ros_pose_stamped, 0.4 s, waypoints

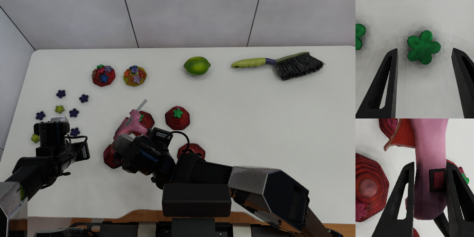R 266 121 130, 73 35 -58, 68 -45 58, 24. L 256 349 47, 49 9 -87, 19 -98 0, 42. Camera -13 -1 846, 42 6 -91, 2 -100 -5
right_pose: {position: {x: 0.2660, y: 0.1211, z: 0.1298}, orientation: {x: 0.724, y: 0.517, z: 0.449, w: 0.081}}
right_gripper: {position: 0.0237}
left_pose: {position: {x: 0.2565, y: 0.3491, z: 0.0470}, orientation: {x: -0.962, y: -0.091, z: -0.257, w: 0.025}}
left_gripper: {position: 0.0415}

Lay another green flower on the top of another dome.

right_pose: {position: {x: 0.2646, y: 0.1214, z: 0.1088}, orientation: {x: 0.724, y: 0.520, z: 0.447, w: 0.080}}
right_gripper: {position: 0.0000}
left_pose: {position: {x: 0.2568, y: 0.3491, z: 0.0118}, orientation: {x: -0.961, y: -0.095, z: -0.260, w: 0.027}}
left_gripper: {position: 0.0430}
